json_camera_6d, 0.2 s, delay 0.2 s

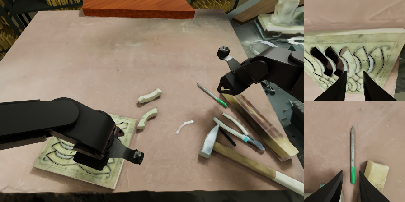R 242 -44 559, -24 29 93, 79 -50 36, 27. L -138 135 446, -20 46 87, -30 82 -50, 27. Camera 500, 0 -58 -81
{"right": {"position": [0.242, -0.044, 0.559], "rotation": [-0.568, -0.815, 0.114, 0.789, -0.500, 0.359], "gripper": 0.027}, "left": {"position": [-0.138, 0.135, 0.446], "rotation": [0.934, 0.356, 0.027, -0.296, 0.816, -0.497], "gripper": 0.027}}

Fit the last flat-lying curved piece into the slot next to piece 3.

{"right": {"position": [0.242, -0.044, 0.559], "rotation": [-0.568, -0.815, 0.114, 0.788, -0.499, 0.359], "gripper": 0.027}, "left": {"position": [-0.095, 0.106, 0.442], "rotation": [0.697, 0.689, -0.200, -0.709, 0.619, -0.337], "gripper": 0.028}}
